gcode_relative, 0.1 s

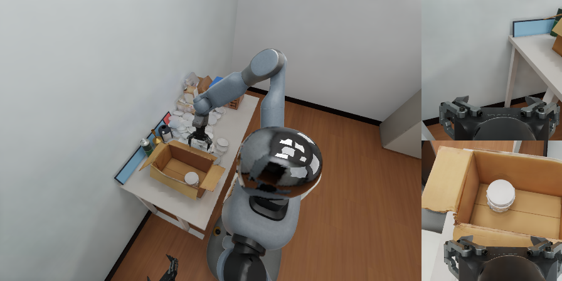R 374 -258 210, -1 30 -95, 99 14 3, 103. L 306 318 113, 78 -23 -57, -28 -96 1, 103. Camera 78 240 1071, 24 -55 -80, -92 -40 0

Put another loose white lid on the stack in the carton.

T1 G91 G1 X2.3 Y-43.3 Z-13.3 A0.8 B-1.7 C-2.8 S102.8
